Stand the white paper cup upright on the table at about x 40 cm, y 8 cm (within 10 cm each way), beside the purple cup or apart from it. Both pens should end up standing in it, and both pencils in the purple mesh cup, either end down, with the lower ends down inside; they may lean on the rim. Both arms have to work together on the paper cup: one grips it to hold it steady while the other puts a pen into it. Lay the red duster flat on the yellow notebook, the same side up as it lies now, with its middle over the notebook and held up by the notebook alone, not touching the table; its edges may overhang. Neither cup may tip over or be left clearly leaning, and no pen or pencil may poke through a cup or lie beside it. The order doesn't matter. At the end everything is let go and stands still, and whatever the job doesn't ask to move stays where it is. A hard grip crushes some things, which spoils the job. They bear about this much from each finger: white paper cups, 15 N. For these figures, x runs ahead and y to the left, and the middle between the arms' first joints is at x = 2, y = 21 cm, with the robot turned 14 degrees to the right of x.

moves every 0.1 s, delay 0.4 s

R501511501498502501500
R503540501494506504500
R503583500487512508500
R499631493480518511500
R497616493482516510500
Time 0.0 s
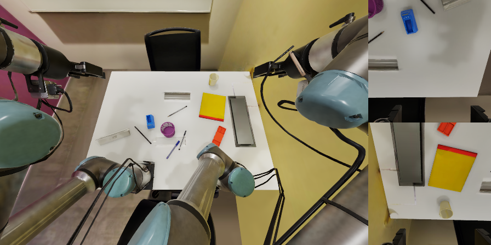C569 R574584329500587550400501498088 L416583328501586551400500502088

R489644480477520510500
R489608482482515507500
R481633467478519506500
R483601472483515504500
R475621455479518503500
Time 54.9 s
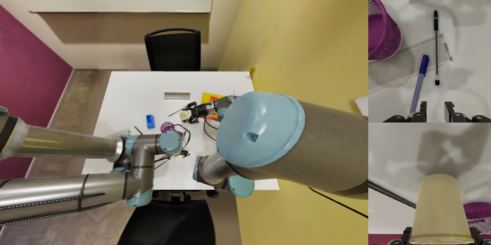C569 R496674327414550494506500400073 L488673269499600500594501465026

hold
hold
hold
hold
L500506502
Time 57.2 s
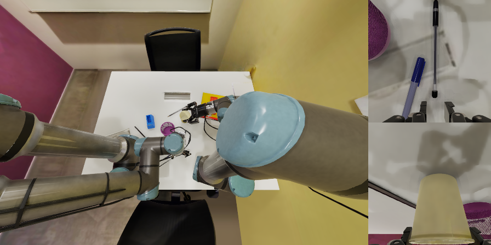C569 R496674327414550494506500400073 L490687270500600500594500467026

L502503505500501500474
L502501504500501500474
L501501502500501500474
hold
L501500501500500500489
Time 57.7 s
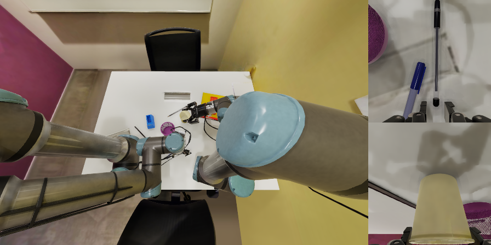C569 R496674327414550494506500400073 L491690272500600500594500467026

L500500501500500500493
L500494501500500500493
L500488500500500501493
L500486500
L501482500
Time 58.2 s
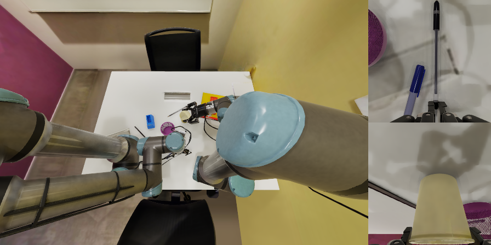C569 R496674327414550494506500400073 L491690273500600500594500466007

L501480500
L501481500
L500480500
L500479500
L500481500
L500479500
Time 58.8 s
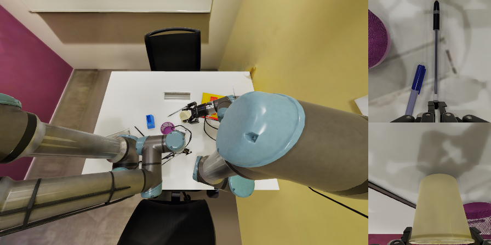C569 R496674327414550494506500400073 L491685273499600500594501466007

L500478500
L500481500
L500479500
L501479500
L501481500
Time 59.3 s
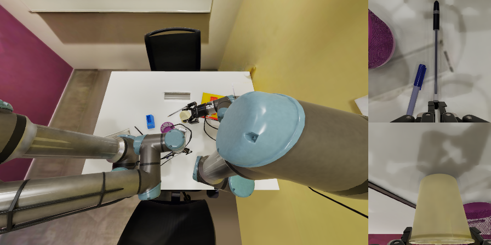C569 R496674327414550494506500400073 L491680273499600500594501466007

L501480500
L500478500
L500481500
L500479500
L500478500
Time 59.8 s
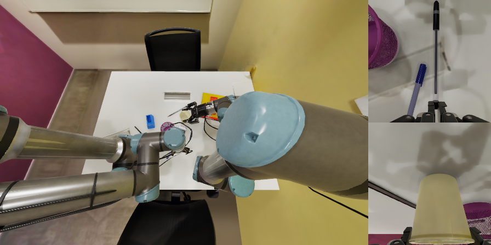C569 R496674327414550494506500400073 L491674273499600500594501466008

L500481500
L500485500
L500491500
L500495500
L501497500
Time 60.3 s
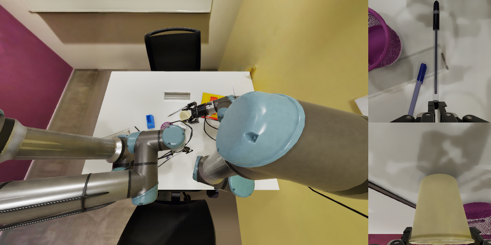C569 R496674327414550494506500400073 L491668273499600500594501466008

hold
hold
L500498500498499500493
L499496498494497503493
L498491497488494506493
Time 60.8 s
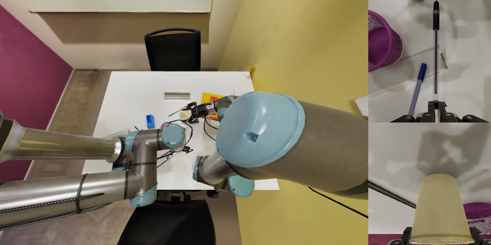C569 R496674327414550494506500400073 L491665273499600500594501466008

L499485496480489509493
L502477497471484511493
L508468500463479511493
L517459508457474509493
L527452520452469505493
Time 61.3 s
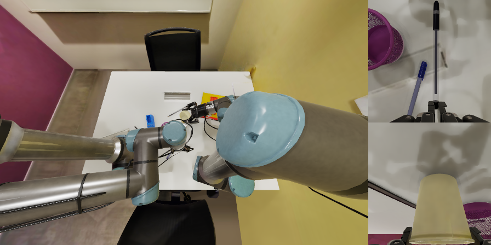C569 R496674327414550494506500400073 L491664273497600496595501469008

L535446536450464501493
L541444554450461496493
L542444572453458491493
L539449586458458488493
L532456592465460487493
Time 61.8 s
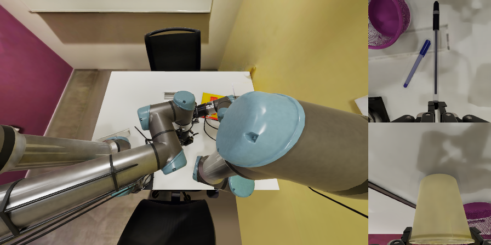C569 R496674327414550494506500400073 L495652274493588453600504493008

L523465588472465488493
L514475571480473490493
L507485549487482494493
L503492529493490496493
L501497515496495498493
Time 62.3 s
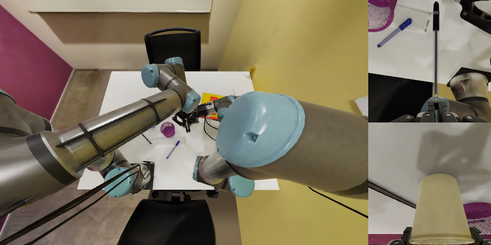C569 R496674327414550494506500400073 L507637296527558423594501534008

L501499507498498499493
L500500503
hold
hold
hold
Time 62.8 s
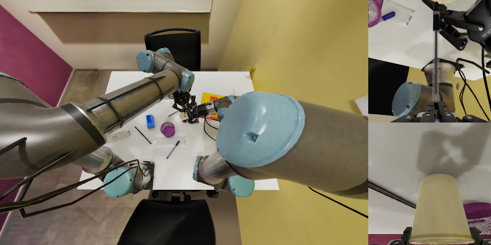C569 R496674327414550494506500400073 L509633308542547422588500547008

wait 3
L501507500
L501513500
L501515500
L500518500
L500520501
L499518501
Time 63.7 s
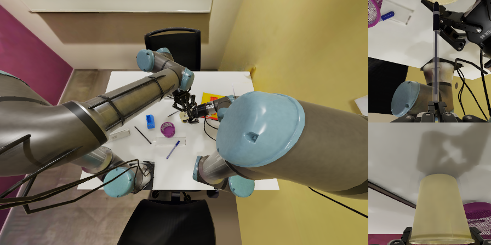C569 R496674327414550494506500400073 L509633308542547422588500548008

L498520503
L498521504
L497519504
L497519505
L496520505
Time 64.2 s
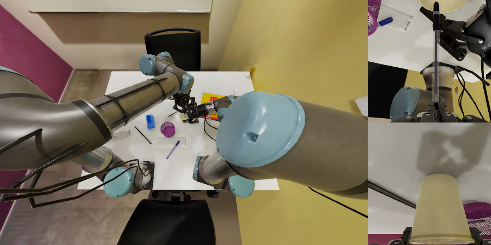C569 R496674327414550494506500400073 L509639308542547422588500548008

L497518505
L496519506
L495519507
L495517507
L495518508
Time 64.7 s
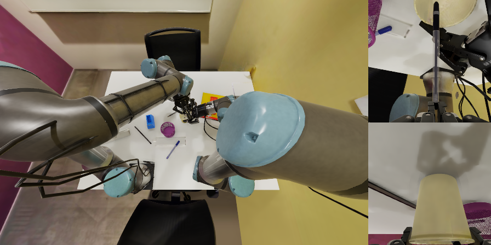C569 R496674327414550494506500400073 L508644310542547422588500548008

L495519509
L495517508
L495518509
L495518509
L495516508
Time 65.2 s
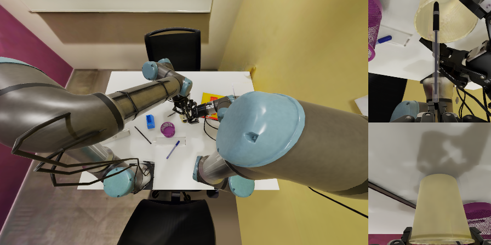C569 R496674327414550494506500400073 L507650312542547422588500548008

L496512506
L498508505
L499504503500500500519
L499502502500500500519
L499501502500500500519
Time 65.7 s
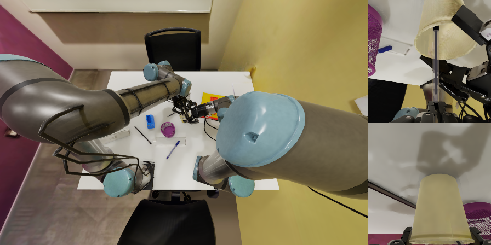C569 R496674327414550494506500400073 L505655314542547422588500548008

L500500501500500500519
L499494502500500500507
L498488503
L498487503
R500500501500500500515 L498483504
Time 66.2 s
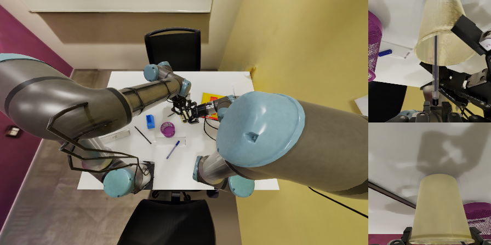C569 R496674327414550494506500400073 L505656315542547422588500548023

R500500501500500500515 L497481505
R500500500500500500515 L498483504
R500500500500500500515 L497481504
L497480505
L498482504
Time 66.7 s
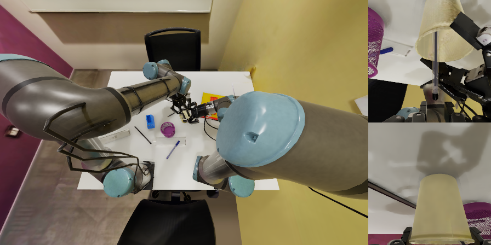C569 R496674327414550494506500400073 L505653316542546422588501548026

R505497500 L498486503
R510494501 L499491502
R510493501 L499495501
R513492501 L500497500
R514491501 L500498500
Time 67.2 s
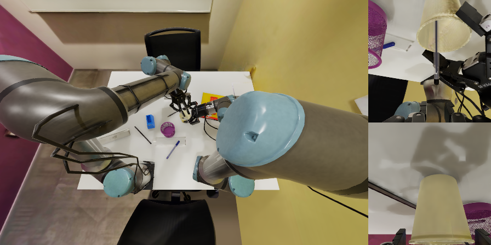C569 R496674327414550494506499400088 L504648317542546422588500548026

R514491501
R514491501
R513491501
R512491501
R510492501
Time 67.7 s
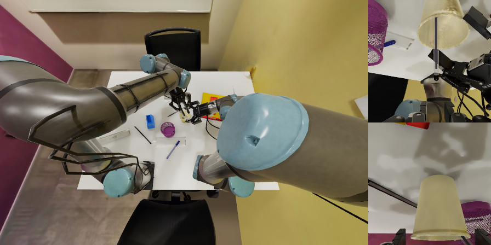C569 R500672327414550494506499400088 L504647318542546422588500548026

R509492501
R507492501
R506492501
R506492500
R505493500
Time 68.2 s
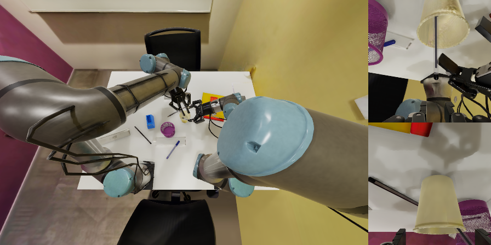C569 R503670327414550494506499400088 L504646318542547422588500548026

R504493500
R503494500
R503495500
R503495500
R502495500
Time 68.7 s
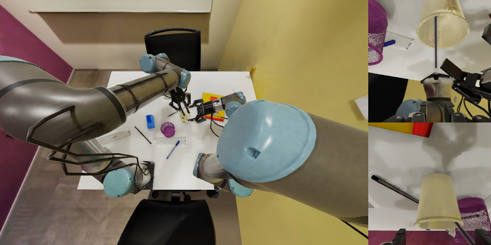C569 R505667328414550494506499400088 L504646318542547422588500548026

R502495500
R502495500
R502496500
R502496500
R502496500
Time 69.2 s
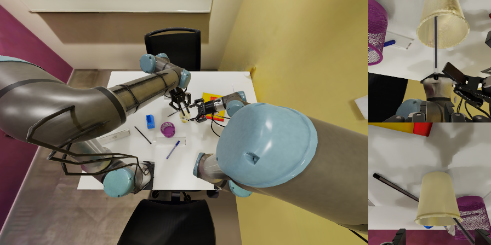C569 R506666328414550494506499400088 L504646318542547422588500548026

R501496501
R501495501
R501495501
R502495500
R502496500
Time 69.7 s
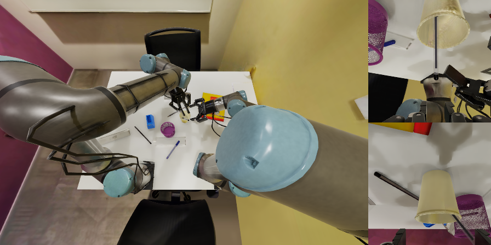C569 R506665328414550494506499400088 L504647318542547422588500548026

R501497500
hold
hold
hold
hold
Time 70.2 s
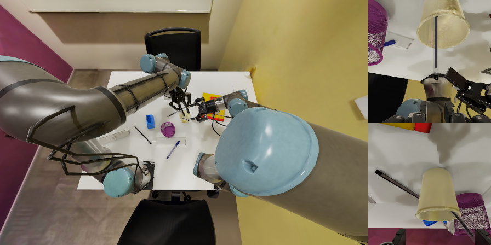C569 R507664328414550494506499400088 L504647318542547422588500548026

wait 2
L496500502502500502500
L485501510505499506500
L468501523511498512500
L446501540518495520500
L425499558525491527500
L406494576531485534500
L389487591536478539500
L410486574529481531500
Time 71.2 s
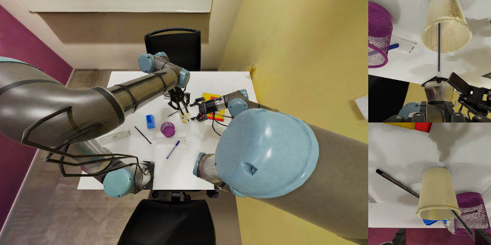C569 R507663328414550494506500400088 L499647321540553425587503548026

L401477580532476532500
L394467582533471532500
L415471565527476525500
L407462567529473525500
L408456562529471524500
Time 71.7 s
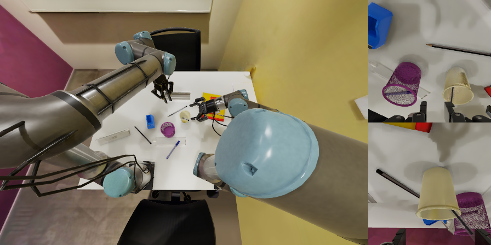C569 R507663328414550494506500400088 L472645343526584452575514565026

L411453557527472522500
L426458545523476517500
L448469530516483512500
L468480518510490507500
L483488510506494503500
